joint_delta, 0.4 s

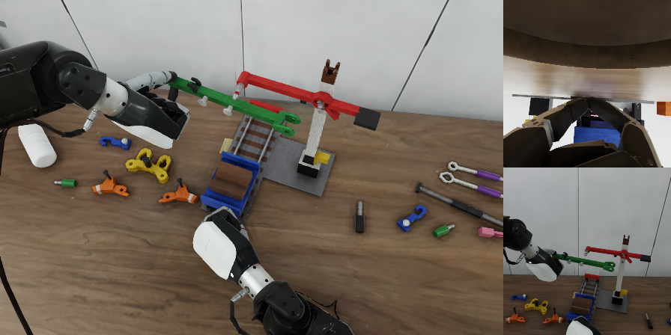R joints -25 -16 61 -3 -125 0 18, 439 24 10, 86 -21 -47, 21 98 -6, 0, tips -5 147 172, -3 166 168, -12 129 110, -34 125 105, -51 127 109. L joints -97 44 -109 17 140 -4 46, 602 143 223, 97 -23 -7, -8 0 -100, 13, tips 50 140 168, 46 174 162, 41 132 105, 62 128 97, 78 128 96. Camera 170 -50 759, 46 6 -88, 12 -99 -1

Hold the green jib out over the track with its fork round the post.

R487496487524506504494500t500500500i500500500 L500500500500500500500487t500499500i500500500
